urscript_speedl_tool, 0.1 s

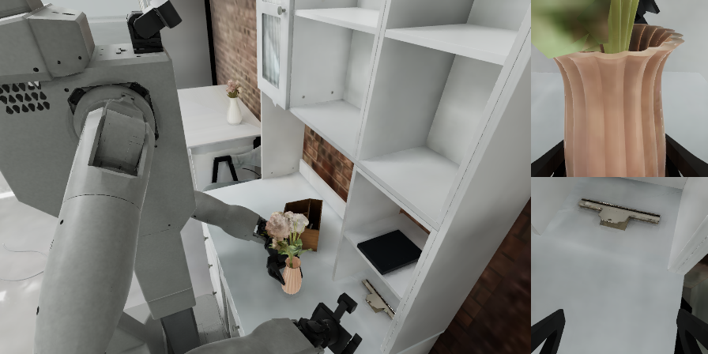R 218 817 452, 61 63 49, 63 0 -78, 89. L 90 855 641, 43 14 -89, -90 0 -44, 67. Camera 940, 0 56 83, 100 0 0

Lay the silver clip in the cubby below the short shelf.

speedl(in_tool([-0.039, 0.022, -0.090, 0.31, 0.09, -0.19]), a=5) # right
rq_move(0) # right
speedl(in_tool([0.028, -0.027, 0.080, -0.04, 0.07, 0.08]), a=5) # left
rq_move(85) # left
